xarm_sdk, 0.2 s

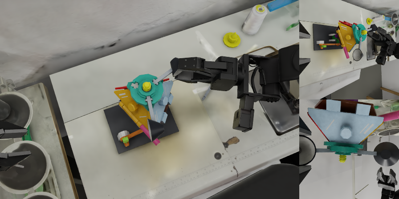R 376 -132 240, 49 87 4, -8 0 100, 51. L 318 222 335, -6 -70 -71, -100 9 0, 34. Camera 148 47 799, 32 -14 -94, -39 -92 0
right.set_servo_cartesian([376.2, -131.6, 239.9, 87.8, 3.9, 150.4])
right.set_gripper_position(407)
left.set_servo_cartesian([317.6, 221.7, 334.8, 180.0, -44.9, -94.9])
left.set_gripper_position(274)

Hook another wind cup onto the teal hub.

right.set_servo_cartesian([350.2, -131.5, 238.1, 87.9, 2.3, 138.5])
right.set_gripper_position(83)
left.set_servo_cartesian([317.6, 221.7, 334.7, 179.9, -44.9, -94.8])
left.set_gripper_position(282)
